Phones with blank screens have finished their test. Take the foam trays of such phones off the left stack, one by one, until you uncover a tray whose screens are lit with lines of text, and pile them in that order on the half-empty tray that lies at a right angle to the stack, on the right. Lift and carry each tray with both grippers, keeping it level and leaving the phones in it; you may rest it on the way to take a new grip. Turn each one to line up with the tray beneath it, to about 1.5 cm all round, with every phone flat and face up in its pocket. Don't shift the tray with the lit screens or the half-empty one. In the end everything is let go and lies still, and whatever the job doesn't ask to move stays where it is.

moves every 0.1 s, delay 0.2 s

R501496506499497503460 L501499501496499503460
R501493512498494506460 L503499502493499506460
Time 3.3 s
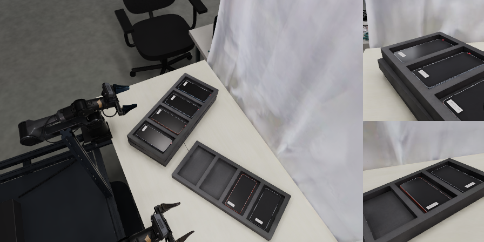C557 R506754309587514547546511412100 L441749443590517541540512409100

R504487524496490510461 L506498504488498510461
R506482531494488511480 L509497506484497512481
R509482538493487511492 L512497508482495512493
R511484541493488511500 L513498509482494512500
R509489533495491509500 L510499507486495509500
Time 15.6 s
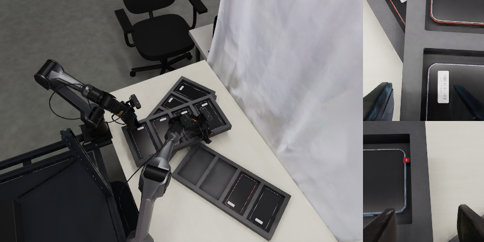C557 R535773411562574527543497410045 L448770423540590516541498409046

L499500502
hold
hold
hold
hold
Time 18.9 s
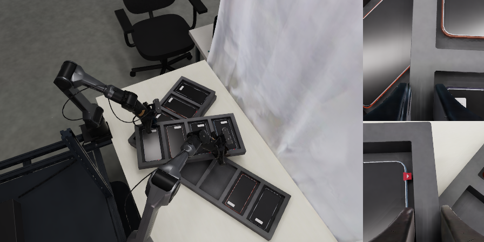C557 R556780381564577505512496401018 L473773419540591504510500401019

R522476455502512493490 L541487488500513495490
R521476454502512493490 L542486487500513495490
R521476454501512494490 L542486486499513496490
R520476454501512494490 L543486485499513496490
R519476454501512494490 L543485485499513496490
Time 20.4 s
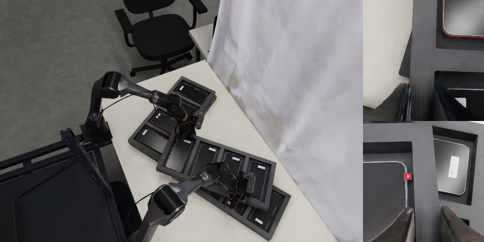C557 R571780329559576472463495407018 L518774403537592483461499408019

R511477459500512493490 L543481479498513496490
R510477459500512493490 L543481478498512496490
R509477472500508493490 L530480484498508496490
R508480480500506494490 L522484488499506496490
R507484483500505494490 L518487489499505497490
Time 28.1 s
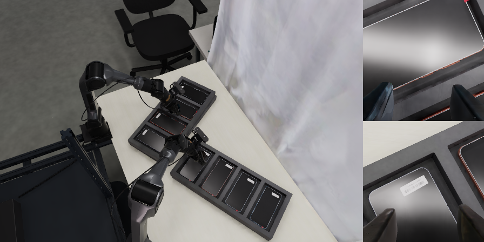C557 R522777387547585524556493417045 L492774447532593521554500416046

R471507541500483504500 L481501527501484498500
R471507540500483503500 L482501526500484498500
R473508537500484503500 L483502525500485498500
R480507527500488503500 L488500518501489498500
R483507522499490503500 L490500515501491498500
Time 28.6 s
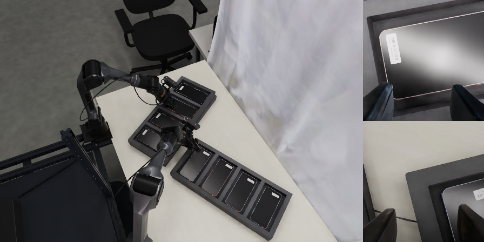C557 R512778402537586534573495432045 L484776458526593528572501430046

R485506520499491503500 L492500514501492498500
R485506519499492502500 L492500513501493498500
R485506516500492502500 L493500512501493498500
R487506514500494502500 L494500510500495498500
R489506512500495502500 L496499508500495498500
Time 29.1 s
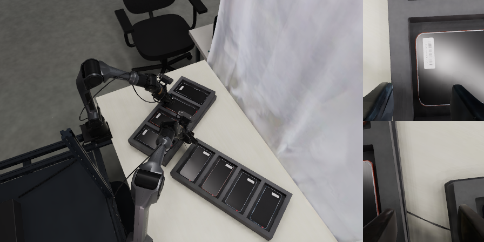C557 R507779410531587537580497440045 L480777463522592531579502439046

R490505512500495502500 L497499508501496498500
R490505511500495502500 L497499507501496498500
R490505510500495502500 L496499507501496499500
R490505509500496501500 L497499507500497499500
R492504507500497501500 L498499505
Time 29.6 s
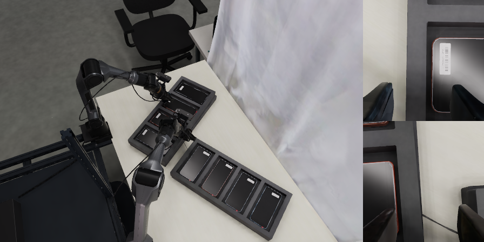C557 R505780414528588539584498445045 L478777466521592533583501444046

R494504505 L499499503
R495504504
R496503503
R496504503
R496504503
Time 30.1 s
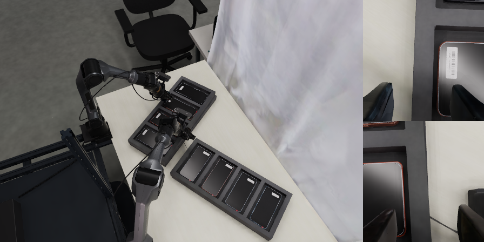C557 R504780414527588539584498446045 L477777467520592533583501445046

R496503503
R497501503
R499500502
hold
hold
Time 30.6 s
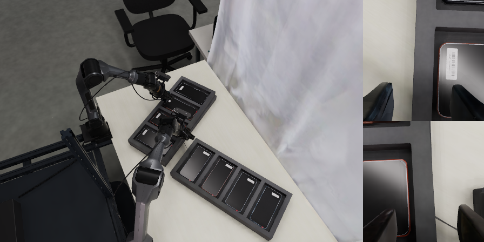C557 R503781415526588539585498447045 L478777467521592533583501445046

hold
R504507507 L504508505
R508514514 L508515510
R510520516500500500494 L509521512500500500494
R510523514500500500494 L509523512501500500494
R508518510 L508518510
R507512507 L506513508
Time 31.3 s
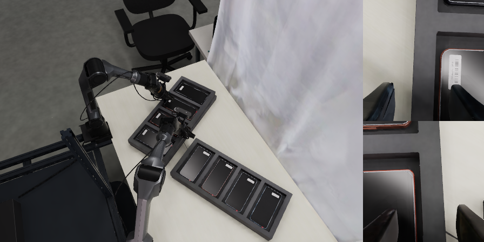C557 R504787419526589539585498448041 L479783469521592532584500445041

R506504504501501500460 L504508505501500500460
R505503502500501500460 L502505503500500501460
R503503500500500500475 L501504502500500501476
R500503501500500500483 L501504502500500501483
R500503501500500500483 L501504501500500501483
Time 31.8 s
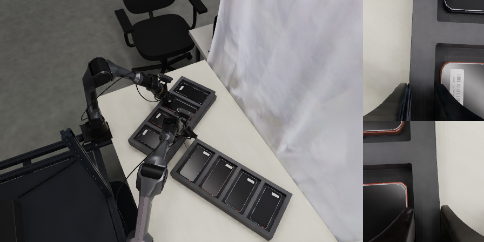C557 R506790421526588539585498447018 L481785471522592533584500445019

R500503501500500500483 L501504501500500501483
R501487503501500500490 L502489503501500501490
R502471505502500499490 L503474505502500500490
R502460502 L504463503502501500490
R503450497502501498490 L506452500
R505452485503504497490 L514454489502505498490
R508457473502508497490 L522459480502508497490
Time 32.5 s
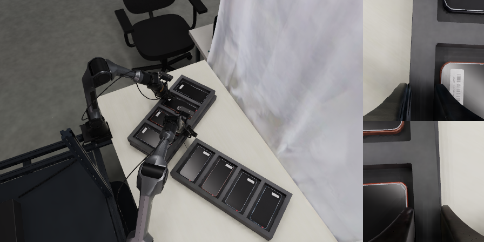C557 R506784421524589538584500446018 L481779472520592533583502444019

R509468462502510497490 L529471471501510497490
R511476458502512496490 L533479466501512496490
R511480456502512496490 L535482464501512496490
R510482468503509496490 L527484474502509496490
R510483469503509496490 L527484474502509497490
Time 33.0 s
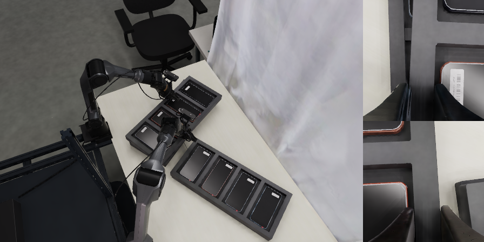C557 R507779408529590534576499435018 L489774462524592530575502434019

R510483467503510496490 L529484472502510497490
R511484462503512496490 L533484467501511497490
R510483470502509496490 L526485474501508497490
R510483470502508496490 L525485473501508497490
R509484468502509496490 L527485470501509497490
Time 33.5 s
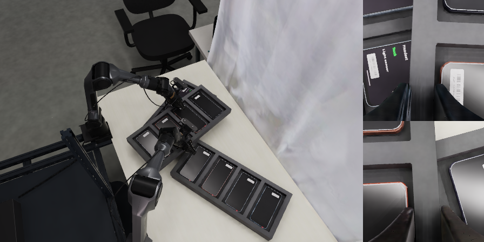C557 R509779394535589529565499424018 L500774449529592526564502423019

R509485462502511496490 L531485465501511497490
R509484471502508495490 L524485473500508497490
R509484471502508495490 L524485473500508497490
R509484469502508495490 L525484470501508497490
R510485465502510496490 L529484465500510497490
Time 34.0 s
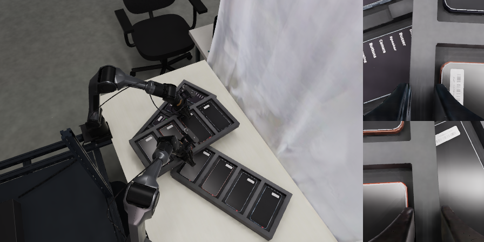C557 R510779381539589524554499416018 L509774438532592521552502415019

R510484472502508496490 L523485473500507497490
R509485473502508495490 L523485472500507497490
R509485470502509495490 L524484469500508497490
R509485465501510496490 L528483464500510497490
R509485473501507496490 L521484472500507497490
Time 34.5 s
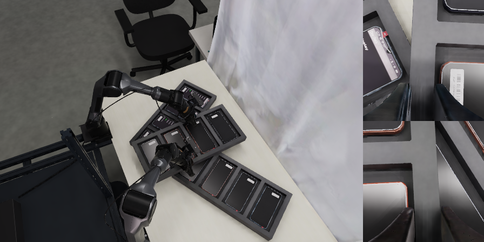C557 R512779371542589519544498410018 L517774427534592518542502409019

R509485473501507496490 L521484472500507497490
R509485471501509495490 L523483469500508497490
R509486467501510495490 L527483463500510497490
R509485474501508495490 L521483471500507497490
R509485474501507495490 L520483471499507497490
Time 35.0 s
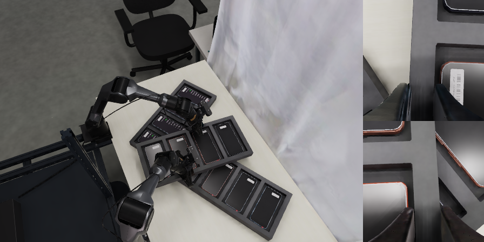C557 R513779359544589513531498405018 L526774415536592513529502404019

R509486472501508495490 L521483468499507497490
R508486477501506496490 L517483475500505497490
R507487483501504496490 L513484481499504497490
R507487488501503495490 L510485486499502497490
R506493491501502495490 L507490491500501497490
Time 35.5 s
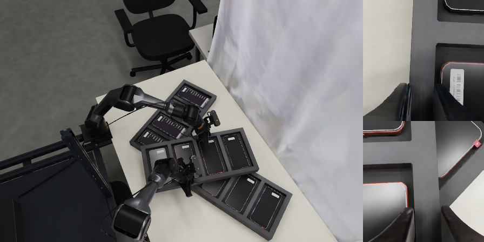C557 R514778351545589508522498402018 L532774404537592508519501402019

R506498493501501495490 L505495494500500497490
R506501496501500496490 L503498497500499497490
R507502497501499496490 L503500499500499497490
R503503498501499497490 L498502499500499498490
R497505498500499499490 L494506498500499499490
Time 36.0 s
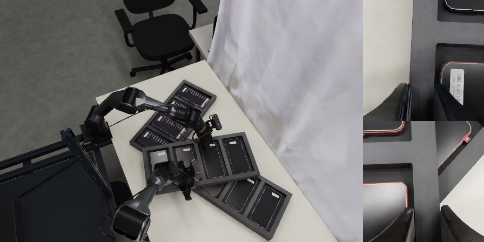C557 R514781348547588507520498402018 L534777402537592507517500402019

R497502499 L495503499
R498500498 L495502500
R499500498500500499514 L495502500500499501514
R499500498500500499511 L495501500500499502511
R498500498500500499508 L495501500500499502508
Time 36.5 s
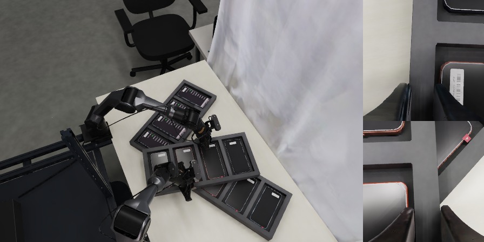C557 R514782348547588508520498402019 L533777402539592507517500401020

R499500496 L496501498
R500500495 L496501498
R501500496 L496501498
R500489496 L496490498
R500478497 L497479498
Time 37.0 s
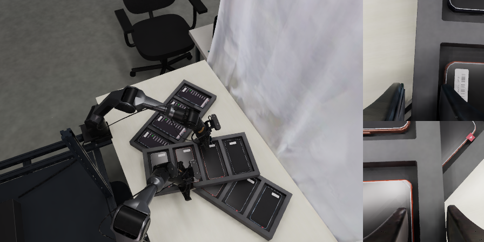C557 R514782349548588509521498402028 L533777402539592507519500402028

R512475497500500499518 L485474498500501500518
R523476499501500498518 L474471499500501497518
R523483500501500498509 L476476499500501496509
R526487501 L474483497500501495500
R529490504501500498500 L472486496500501495500
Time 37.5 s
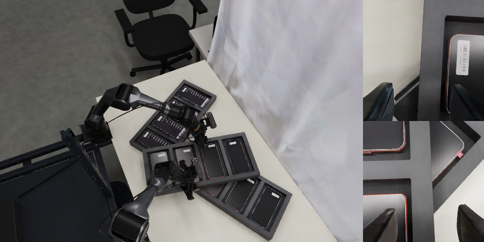C557 R519775348550586509521498402045 L524771402535593508518501402046

R533491505501500497500 L467487495500500494500
R535494508501500497500 L466487493500500494500
R536495510502499497500 L466489492499500494500
R537495510502499496500 L466490491499501494500
R537495511502499496500 L466492491499501494500
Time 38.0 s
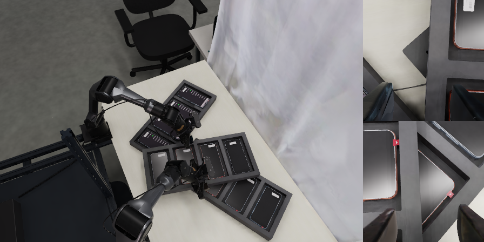C557 R531773348552585508520497402045 L507769400537593509519502402046

R537496512501499496500 L466494490499501494500
R537496512501499496500 L467495489499501494500
R537497512501498495500 L467496488499500494500
R537497513501498495500 L467497487499500495500
R535498513501499495500 L469497487499500495500
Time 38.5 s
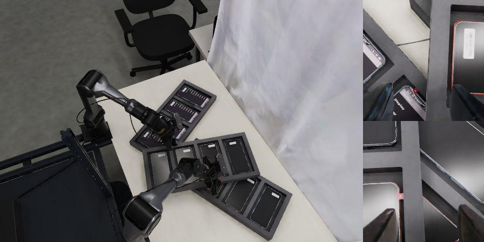C557 R544772351556583509519498402045 L489768397539591509518502402046

R527497510501499497500 L480497490499501495500
R523498509501499497500 L485498491499501495500
R520498509501499497500 L488498491499501496500
R519498509502499497500 L488499490499501496500
R517498508501499497500 L490498491499501497500
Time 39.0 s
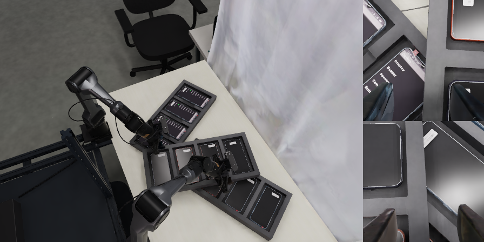C557 R554773355559580510520497402045 L477769393542590510519503402046

R516497507 L492498493499501497500
R514497507 L495498494499501497500
R512497506 L496498495499500497500
R511497505 L496498495
R511497505 L496498495
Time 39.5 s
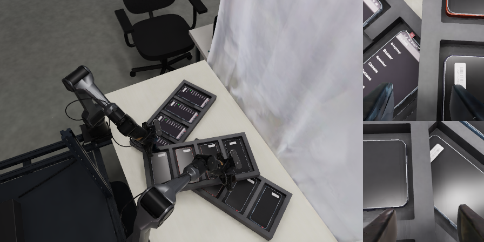C557 R558774357560579510520497402045 L472770391543590510519502402046

R511498504501500498500 L496498496
R508498503 L499497497
R506498503 L501496498
R506497503 L503496499
R506497503 L503497499
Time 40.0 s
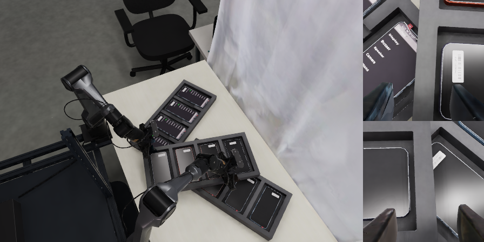C557 R560774357560579510521496402045 L470770390544589510519502402046

R506497503 L503497499
R505496503 L503497499
R504497502 L503497499
R503498501 L502498499
L502498499
L502498499
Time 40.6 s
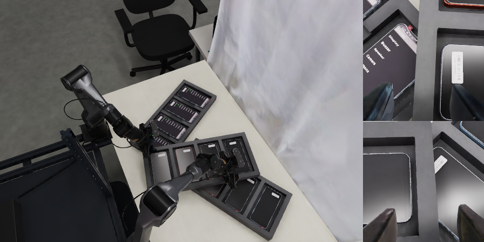C557 R561773358561578511520497402045 L470770390544589510519502402046

L502499499
L502499499
L501499499
L501499499
L501499499
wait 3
R509507501 L509506500
R518514502 L517514501500502500500
R522520503500501500495 L519521503500502500495
R521523503500500500495 L516525503501501501495
R515518503 L511521503
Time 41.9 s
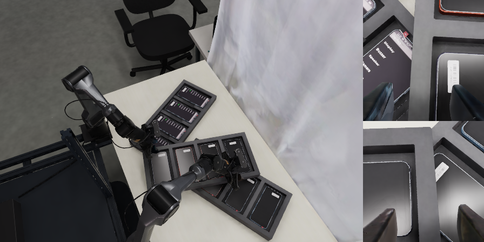C557 R566777359561578510519498402044 L474772390546589508518500402044

R511512502 L506518503
R506505502500500500460 L502512504501499501460
R503502501500500500460 L499509503500499501460
R501503499500500501475 L498507503501499501475
R499503500500500501483 L498507501500500501483
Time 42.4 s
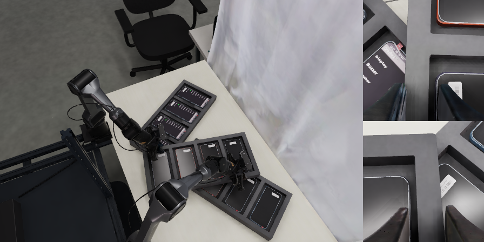C557 R571782359561578511520498402018 L478777391546588509517501402018

R499503500500500501483 L498507501500500501483
R500503500500500501483 L498507501500500501483
R502489500500500499490 L500494500
R504475501500500498490 L502482500500500499490
R506472494500503498490 L507478502500503499490
R507470486501506498490 L513475503501506499490
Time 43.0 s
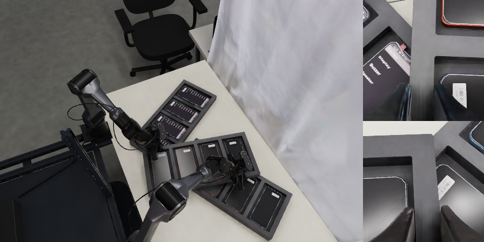C557 R571781360561579510520497402018 L478777390546589508518500402019

R511472471501511497490 L524478505501512498490
R513475460501515497490 L533481505501516497490
R514477458501516496490 L535485505501516497490
R513480453500517496490 L539488502500517497490
R512481450500518496490 L542489501500518498490
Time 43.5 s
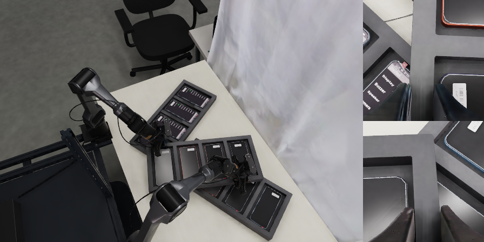C557 R574779351560580503508498400018 L485772393545589503506501400019

R510481455500516496490 L538489501500517498490
R509479456499517496490 L540489500499517497490
R509478456499517495490 L543488500499518497490
R508478459499516495490 L540488499499516497490
R506478460500516495490 L541487497499517497490
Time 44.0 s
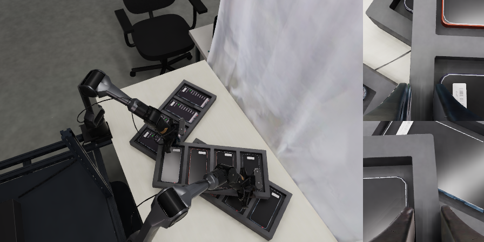C557 R578780333559580488484497401018 L502773395544590492482500402019

R505478460499516495490 L542486497499517497490
R504478462499516495490 L540486497499516497490
R503478464499516495490 L542486495499516497490
R502478464499516495490 L543485495499517498490
R502478465499515495490 L542484494499516498490
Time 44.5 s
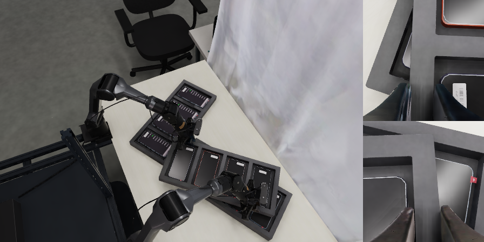C557 R579780321555580477466496406018 L516773396541590483464499407019

R501478467499515495490 L541484493498516498490
R501478470499514495490 L537484493498515498490
R501477478498510494490 L526484494498511497490
R502478485498507494490 L518485495498507497490
R503480489499505494490 L514485495498506498490
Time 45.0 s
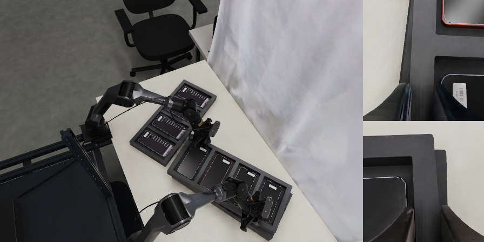C557 R578780308549580465447496415018 L533774395536590475445499417019

R503485491499503495490 L509490495498504498490
R503491494499502495490 L504496495498503498490
R503495496498501495490 L501500496498501498490
R503497497498501495490 L501501497498501498490
R502496498499500496490 L500500496
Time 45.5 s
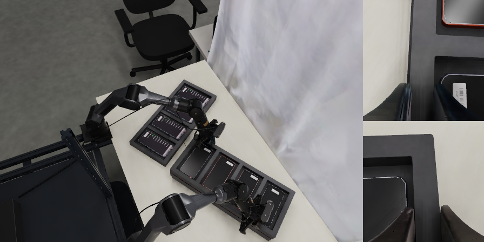C557 R578780307549579464444496417018 L536775394536589473442499418019

R500496499499500497490 L498499497
R498497499 L496499498499501500490
R497499500 L495500499
R496500501499500499490 L493502500
R495501500 L492503500500501502490
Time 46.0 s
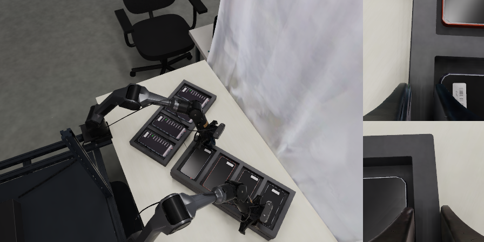C557 R579781307550578464444497417018 L536777394537589473442500418019

R496500500 L493503500
R496500500 L493503500500501503490
R496500500 L493503500500501503490
R496500500 L493503500500501503490
R496500500 L493503500500501503490
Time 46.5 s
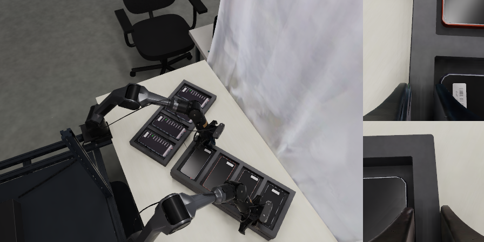C557 R579781307551578463444497417018 L536777394538588473442500418019

R496500500 L492503500500501503490
R496500500 L493503500500501503490
R496500500 L493503500
R497500500 L494503500
R497500500 L494503500
R498500500 L495502500
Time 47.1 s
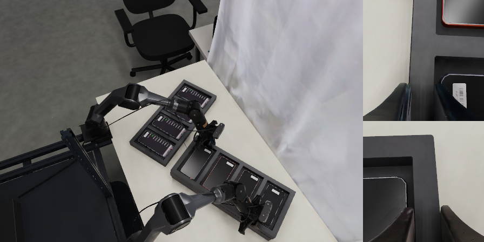C557 R579781307552577463445498417018 L536777394538588473442500418019

R498500500 L495502500
L496502500
L496502500
R499500500501500501514 L497502500500501502514
R499500500500500501511 L497502500500501501511
R499500500500500501508 L497502500500501501508
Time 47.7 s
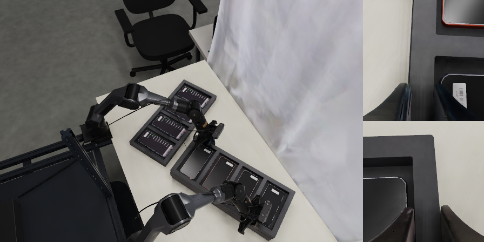C557 R578782307551578463444498417024 L534777395536589473441499419024

L504500499
R502499499 L506500498
R502499499 L506500498
R502489499 L505490499
R502479499 L505480499
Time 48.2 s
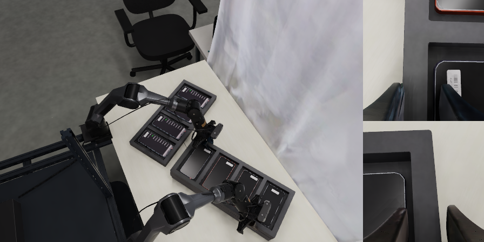C557 R577782307551578463444497417028 L533777395534590473440498420028

R494465505500500499518 L499464503499499498518
R487455510501500499518 L493449508499499498518
R483455514501500499509 L490444510500499497509
R481459515 L490444513500499496500
R488474510 L495460510500499497500
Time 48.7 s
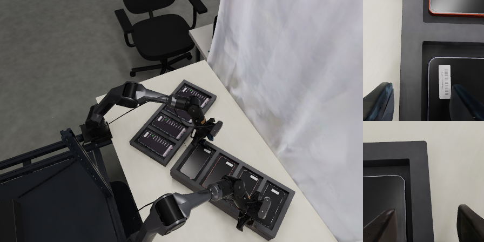C557 R574770309550578463444497417045 L530768396533590472440497420046

R495487505 L499476506
R500494502 L501486503
R502496501 L502489502501499497500
R502496501 L503489502501499497500
R502496502 L503489502500499497500
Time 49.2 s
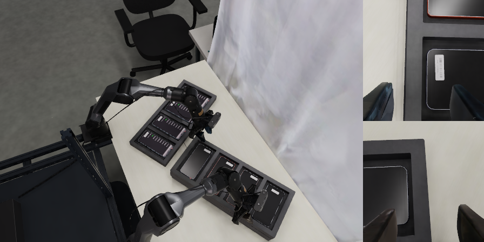C557 R570764311550578463444497417045 L528760398533590472440497420046

R502497501 L503490501500499497500
R502498501 L502492501
L502495501
L502498500
L502499500
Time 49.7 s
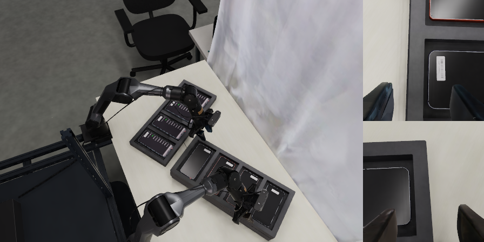C557 R571763312551578464444498417045 L528758398535589472441498419046

hold
hold
hold
hold
hold
hold
